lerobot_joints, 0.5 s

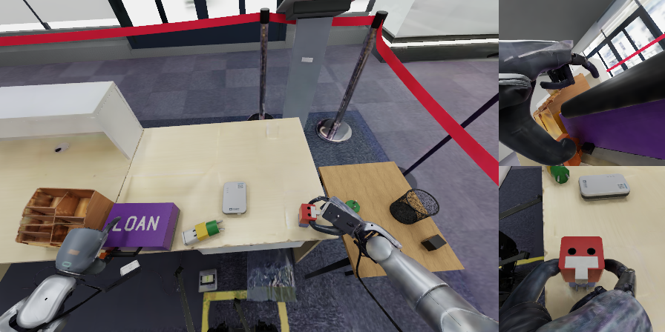R joints -25 -25 39 -49 4 -1 -28, 434 -217 72, 12 77 -62, 99 -14 1, 48, tips 73 86 132, 62 148 132, 38 110 68, 21 117 74, -1 120 70. L joints -5 38 -33 -71 -75 30 12, 390 401 70, 61 18 -77, -79 22 -57, 104, tips 52 -37 125, 50 -182 136, 17 -116 74, -1 -125 83, -22 -128 77. Camera 227 -33 638, 58 1 -82, -3 -100 -3
{"right_j1.pos": -25.4, "right_j2.pos": -24.6, "right_j3.pos": 39.4, "right_j4.pos": -48.8, "right_j5.pos": 4.3, "right_j6.pos": -1.2, "right_j7.pos": -28.4, "right_grip.pos": 46, "right_thumb_x.pos": 72.5, "right_thumb_y.pos": 86.5, "right_thumb_z.pos": 131.6, "right_index_x.pos": 61.9, "right_index_y.pos": 148.4, "right_index_z.pos": 131.7, "right_middle_x.pos": 37.6, "right_middle_y.pos": 110.3, "right_middle_z.pos": 68.4, "right_ring_x.pos": 20.7, "right_ring_y.pos": 116.8, "right_ring_z.pos": 74.2, "right_little_x.pos": -0.8, "right_little_y.pos": 120.1, "right_little_z.pos": 69.9, "left_j1.pos": -4.9, "left_j2.pos": 37.9, "left_j3.pos": -33.3, "left_j4.pos": -70.6, "left_j5.pos": -75.0, "left_j6.pos": 29.9, "left_j7.pos": 11.9, "left_grip.pos": 100, "left_thumb_x.pos": 52.5, "left_thumb_y.pos": -37.3, "left_thumb_z.pos": 125.2, "left_index_x.pos": 50.3, "left_index_y.pos": -182.4, "left_index_z.pos": 136.3, "left_middle_x.pos": 16.9, "left_middle_y.pos": -115.5, "left_middle_z.pos": 74.3, "left_ring_x.pos": -0.7, "left_ring_y.pos": -124.6, "left_ring_z.pos": 83.5, "left_little_x.pos": -22.3, "left_little_y.pos": -128.0, "left_little_z.pos": 77.3}

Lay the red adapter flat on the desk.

{"right_j1.pos": -22.8, "right_j2.pos": -30.2, "right_j3.pos": 37.9, "right_j4.pos": -65.0, "right_j5.pos": 2.8, "right_j6.pos": 1.2, "right_j7.pos": -17.3, "right_grip.pos": 33, "right_thumb_x.pos": 72.5, "right_thumb_y.pos": 86.4, "right_thumb_z.pos": 131.6, "right_index_x.pos": 61.9, "right_index_y.pos": 148.4, "right_index_z.pos": 131.7, "right_middle_x.pos": 37.6, "right_middle_y.pos": 110.3, "right_middle_z.pos": 68.4, "right_ring_x.pos": 20.7, "right_ring_y.pos": 116.8, "right_ring_z.pos": 74.2, "right_little_x.pos": -0.8, "right_little_y.pos": 120.1, "right_little_z.pos": 69.9, "left_j1.pos": 0.7, "left_j2.pos": 41.8, "left_j3.pos": -32.3, "left_j4.pos": -80.6, "left_j5.pos": -75.1, "left_j6.pos": 26.3, "left_j7.pos": 15.6, "left_grip.pos": 99, "left_thumb_x.pos": 52.5, "left_thumb_y.pos": -37.3, "left_thumb_z.pos": 125.2, "left_index_x.pos": 50.3, "left_index_y.pos": -182.4, "left_index_z.pos": 136.3, "left_middle_x.pos": 16.9, "left_middle_y.pos": -115.6, "left_middle_z.pos": 74.3, "left_ring_x.pos": -0.7, "left_ring_y.pos": -124.6, "left_ring_z.pos": 83.5, "left_little_x.pos": -22.3, "left_little_y.pos": -128.0, "left_little_z.pos": 77.3}
